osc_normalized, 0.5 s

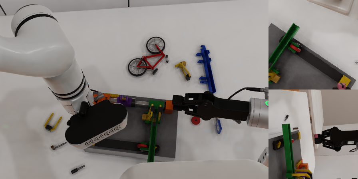R 313 -81 187, 30 94 -18, 8 16 98, 20. L 299 101 119, -6 -9 -99, -38 92 -6, 12. Camera 87 33 753, 42 -4 -91, -10 -100 0

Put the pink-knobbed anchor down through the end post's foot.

[0.000, 0.000, 0.000, 0.000, 0.000, 0.000, 0.35, 0.140, -0.337, 0.194, -0.025, 0.074, 0.315, 1.00]
